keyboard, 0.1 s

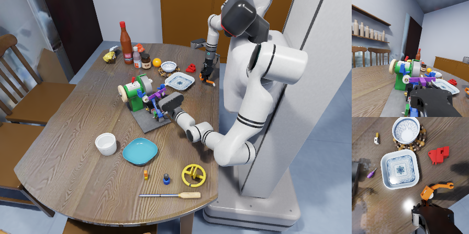R 165 760 1063, -8 99 -10, 72 12 68, 9. L -85 672 796, -49 19 85, 83 -18 52, 18. Camera 807, -1 71 70, 100 1 0

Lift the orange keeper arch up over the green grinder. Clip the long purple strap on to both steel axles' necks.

R> x9 L> a1 f1 s1 x18
